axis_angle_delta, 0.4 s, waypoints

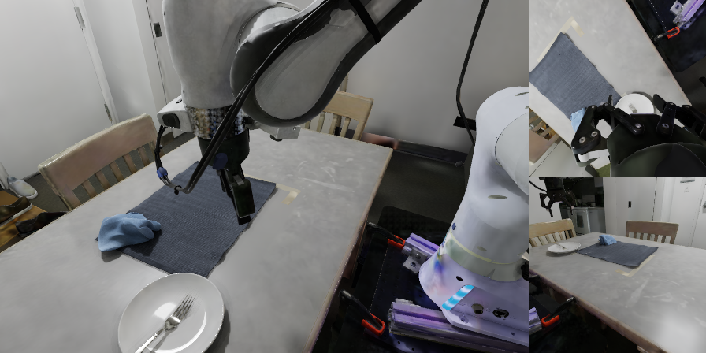R 408 180 223, -1 -12 -99, -79 61 -7, 88. Camera 161 515 569, 40 -72 -56, -87 -49 0

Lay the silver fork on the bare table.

position: 6.9 14.3 -7.8; rotation: 0.19 0.04 0.98 28.0
